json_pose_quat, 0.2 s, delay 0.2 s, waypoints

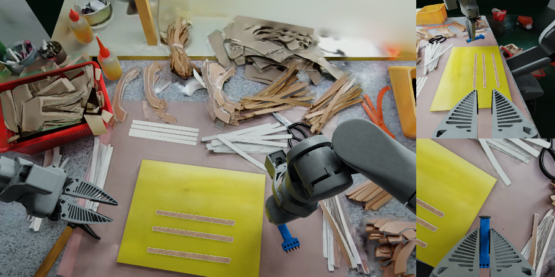R 503 -139 53, 1 1 -100, 39 -92 -1, 19. L 480 251 137, -9 -70 -71, -99 13 0, 31. Camera 316 -8 834, 45 6 -89, 5 -100 -4
{"right": {"position": [0.503, -0.139, 0.053], "rotation": [0.005, -0.980, -0.200, -0.008], "gripper": 0.019}, "left": {"position": [0.480, 0.251, 0.137], "rotation": [0.289, 0.610, -0.693, 0.252], "gripper": 0.031}}

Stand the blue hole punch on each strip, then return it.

{"right": {"position": [0.503, -0.139, 0.038], "rotation": [0.003, -0.980, -0.201, -0.007], "gripper": 0.013}, "left": {"position": [0.480, 0.251, 0.136], "rotation": [0.289, 0.610, -0.693, 0.253], "gripper": 0.032}}
